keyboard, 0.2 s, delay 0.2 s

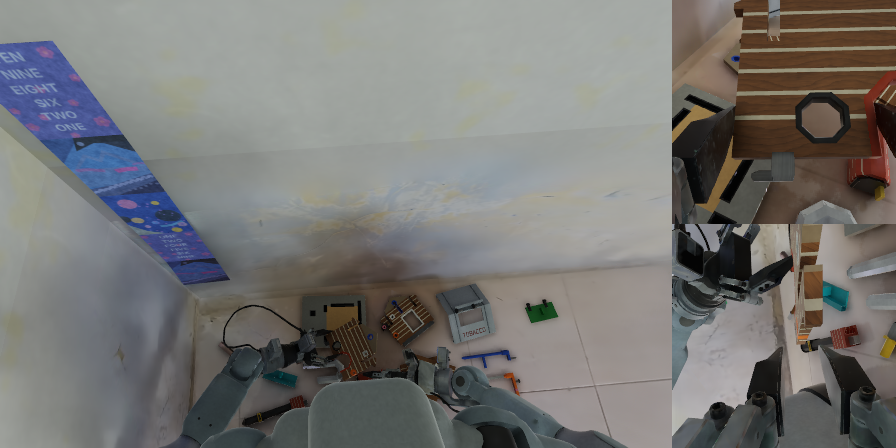R 85 1353 125, -91 40 11, 40 92 -4, 23. L -9 1396 224, 87 41 28, 38 -20 -90, 79. Camera 1572, -1 91 41, 100 1 0

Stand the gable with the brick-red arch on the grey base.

R> x1 L> f1 x41
